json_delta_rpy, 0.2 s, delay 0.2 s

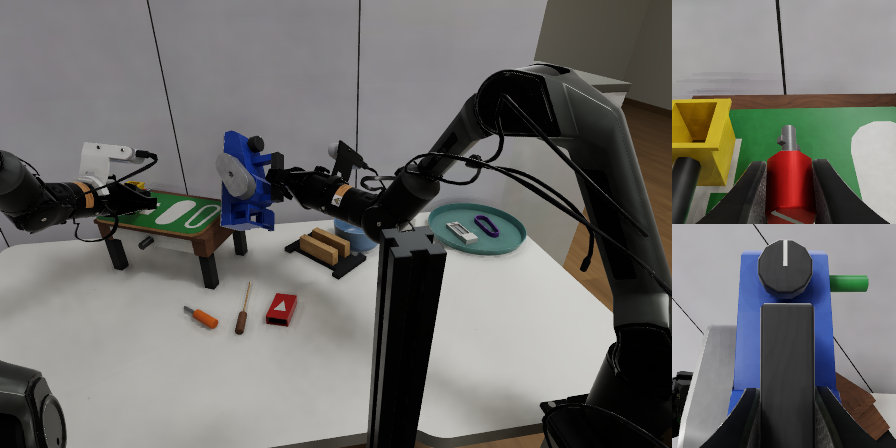R 436 52 216, 72 69 4, 57 -57 -59, 20. L 517 314 165, 85 -36 -39, -40 -92 -3, 18. Camera -224 70 498, 85 -16 -50, -18 -98 0

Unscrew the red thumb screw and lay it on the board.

{"right": {"grip": 0.00}, "left": {"position": {"x": 0.5, "y": -0.9, "z": -3.7}, "rotation": {"roll": 0.0, "pitch": 0.0, "yaw": -0.2}, "grip": 0.00}}
